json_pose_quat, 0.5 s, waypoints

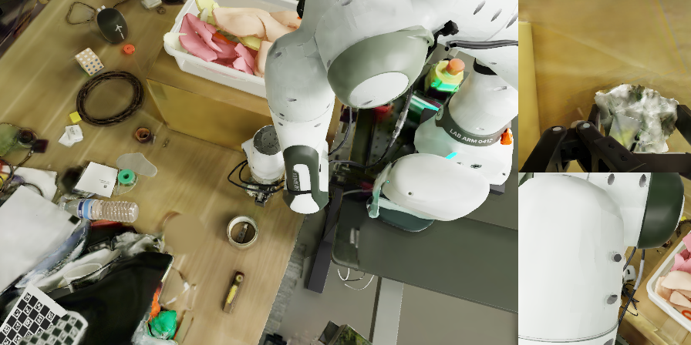R 391 158 25, 2 -3 -100, -3 100 -3, 71. Camera 293 519 1033, 12 -37 -92, -95 -31 0
{"arm": {"position": [0.391, 0.158, 0.025], "rotation": [0.008, -0.016, 1.000, -0.014], "gripper": 0.071}}

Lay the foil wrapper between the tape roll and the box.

{"arm": {"position": [0.403, 0.159, 0.015], "rotation": [0.017, -0.007, 1.000, -0.009], "gripper": 0.032}}
